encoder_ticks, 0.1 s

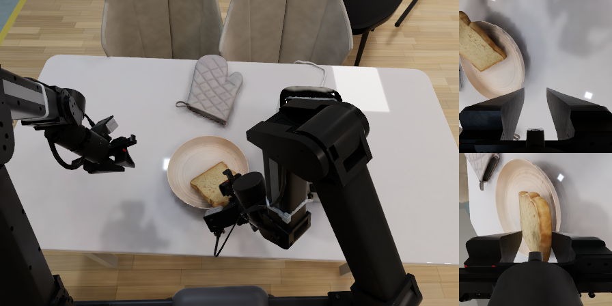R joints 39 135 29 63 6 -88, 289 -25 82, 59 39 -71, -60 -38 -71, 43. L joints 7 119 65 -35 29 3, 339 221 143, 2 -43 -90, -9 90 -43, 30. Camera -7 4 791, 50 -4 -86, -5 -100 2
2495,3585,2380,2762,2119,1048,43,2125,3396,2783,1651,2374,2084,30

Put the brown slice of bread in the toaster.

2495,3523,2400,2666,2121,1044,37,2125,3396,2783,1651,2374,2084,30
